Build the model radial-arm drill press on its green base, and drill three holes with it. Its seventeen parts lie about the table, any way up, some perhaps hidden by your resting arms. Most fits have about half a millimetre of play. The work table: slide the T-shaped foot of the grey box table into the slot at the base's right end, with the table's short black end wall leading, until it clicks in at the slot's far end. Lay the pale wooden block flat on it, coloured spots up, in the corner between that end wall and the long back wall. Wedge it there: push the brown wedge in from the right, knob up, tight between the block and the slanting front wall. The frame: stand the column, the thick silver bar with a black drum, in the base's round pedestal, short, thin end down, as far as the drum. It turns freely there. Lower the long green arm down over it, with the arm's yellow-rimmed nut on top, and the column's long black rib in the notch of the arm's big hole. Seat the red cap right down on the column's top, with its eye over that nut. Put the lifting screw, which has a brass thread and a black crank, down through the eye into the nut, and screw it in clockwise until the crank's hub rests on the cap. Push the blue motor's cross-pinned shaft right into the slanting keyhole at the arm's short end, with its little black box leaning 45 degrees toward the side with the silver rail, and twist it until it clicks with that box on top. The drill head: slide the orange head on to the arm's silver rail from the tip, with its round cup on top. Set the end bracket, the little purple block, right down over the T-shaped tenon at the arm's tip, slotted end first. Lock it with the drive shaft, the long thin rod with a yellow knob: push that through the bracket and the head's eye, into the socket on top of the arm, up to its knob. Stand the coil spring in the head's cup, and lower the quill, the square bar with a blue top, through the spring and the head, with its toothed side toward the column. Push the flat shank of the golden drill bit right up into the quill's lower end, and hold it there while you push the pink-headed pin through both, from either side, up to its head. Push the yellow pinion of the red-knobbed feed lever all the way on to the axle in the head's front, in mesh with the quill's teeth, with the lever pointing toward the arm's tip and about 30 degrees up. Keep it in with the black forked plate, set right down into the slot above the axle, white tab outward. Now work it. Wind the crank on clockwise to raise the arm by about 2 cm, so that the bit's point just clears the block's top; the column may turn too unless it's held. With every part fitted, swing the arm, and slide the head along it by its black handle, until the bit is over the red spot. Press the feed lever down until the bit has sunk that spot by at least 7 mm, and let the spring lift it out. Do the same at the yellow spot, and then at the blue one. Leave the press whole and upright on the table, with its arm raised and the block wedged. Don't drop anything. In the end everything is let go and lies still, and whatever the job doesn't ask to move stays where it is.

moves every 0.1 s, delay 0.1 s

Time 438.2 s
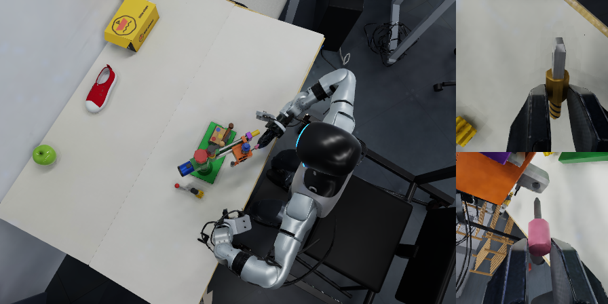C577 R530767320431519430478586546012e595732368 L501780260507593536525533409012e528718219

L510496517516483490490e508501496
L510496518516483489490
L510496519517483489490
L511497518516483489490
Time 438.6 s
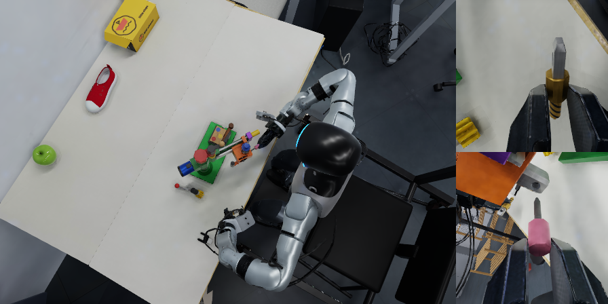C577 R530767320431519430478586546012e595732368 L505779266509584554546544423012e531719217

L511498518516483489490
L510498519516483489490
L510498520516483488490
L512500519515483487490
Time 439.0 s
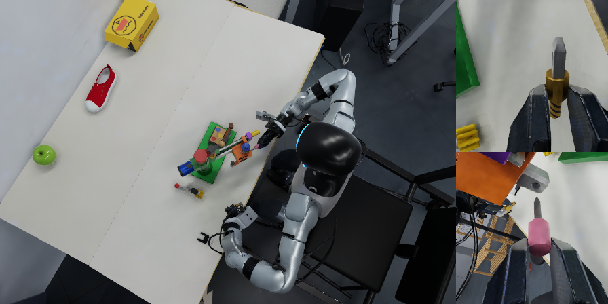C577 R530767320431519430478586546012e595732368 L507778272507572569564550442012e535723215

L512500520515483486490
L512500521515483486490
L511500523515483487490
L510500523515483487490
